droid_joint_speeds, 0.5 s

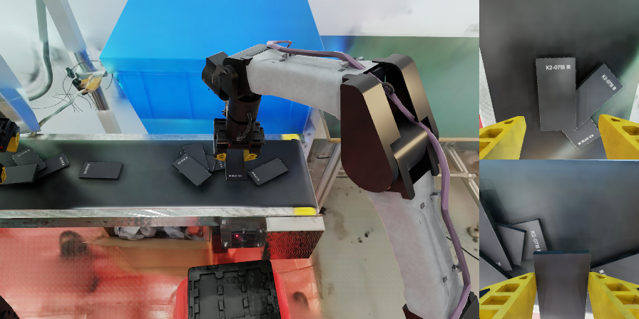R joints 36 133 113 -64 -3 33, 376 -23 53, 4 10 -99, 5 -99 -9, 43. L joints 22 109 77 -48 -4 -69, 356 465 67, 14 14 -98, 99 1 15, 63. Camera -53 -5 577, 62 -4 -78, -4 -100 3

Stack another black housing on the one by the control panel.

[0.00, -0.05, -0.05, -0.05, 0.10, 1.21, 0.66, 0.01, 0.02, -0.01, 0.01, 0.02, 0.01, 0.32]
